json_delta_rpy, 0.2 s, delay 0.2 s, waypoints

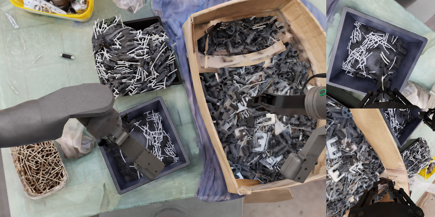R 311 -151 179, 10 57 -82, 14 81 58, 19. L 243 122 81, -10 -12 -99, -76 64 0, 2. Camera 163 29 1059, 15 1 -99, 4 -100 0

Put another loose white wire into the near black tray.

{"right": {"position": {"x": 0.0, "y": -0.2, "z": 0.2}, "rotation": {"roll": 0.3, "pitch": -0.2, "yaw": 0.5}, "grip": 0.28}, "left": {"position": {"x": -15.3, "y": -17.1, "z": -49.3}, "rotation": {"roll": -0.7, "pitch": 1.0, "yaw": -2.6}, "grip": 0.00}}
